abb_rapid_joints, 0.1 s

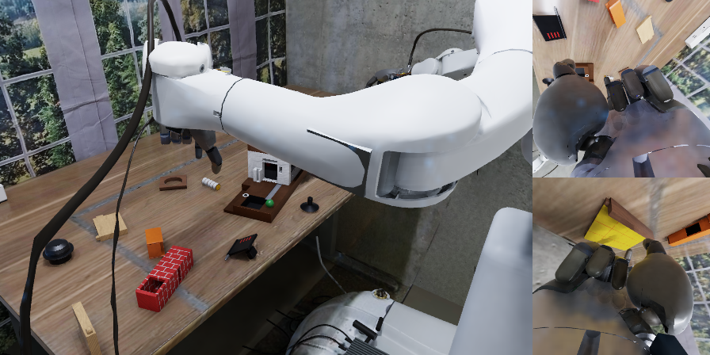R joints -84 -65 8 -92 13 -15 -12, 517 -596 68, 45 22 -87, -44 90 0, 27, tips -68 -142 229, -67 -179 229, -38 -144 129, -10 -143 128, 2 -156 117. L joints 66 70 -17 -95 19 -48 -36, 454 358 199, 0 1 -100, 94 -35 -1, 63, tips -73 127 224, -72 203 225, -30 148 125, -9 148 127, 6 160 114. Camera -58 863 550, 51 -71 -48, -81 -58 0
T_ROB_R: MoveAbsJ [-83.7,-65.0,8.4,-92.3,13.5,-15.1,-12.1], vmax, fine, tool0;
T_ROB_R: g_MoveTo 26.9;
T_ROB_R: Set_thumb [-68.3,-141.9,228.8];
T_ROB_R: Set_index [-66.7,-178.8,228.8];
T_ROB_R: Set_middle [-38.3,-143.7,128.7];
T_ROB_R: Set_ring [-10.5,-143.2,128.4];
T_ROB_R: Set_little [1.7,-156.0,117.0];
T_ROB_L: MoveAbsJ [66.0,69.7,-17.2,-95.1,19.3,-48.4,-36.4], vmax, fine, tool0;
T_ROB_L: g_MoveTo 63.3;
T_ROB_L: Set_thumb [-73.0,126.8,224.5];
T_ROB_L: Set_index [-72.0,202.8,224.7];
T_ROB_L: Set_middle [-30.3,148.4,124.5];
T_ROB_L: Set_ring [-9.0,148.2,127.0];
T_ROB_L: Set_little [6.4,159.9,113.7];

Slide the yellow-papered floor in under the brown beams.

T_ROB_R: g_MoveTo 26.4;
T_ROB_R: Set_middle [-38.3,-143.7,128.6];
T_ROB_L: MoveAbsJ [66.1,69.5,-17.7,-94.9,19.2,-48.2,-36.5], vmax, fine, tool0;
T_ROB_L: g_MoveTo 65.5;
T_ROB_L: Set_index [-71.9,202.7,224.7];
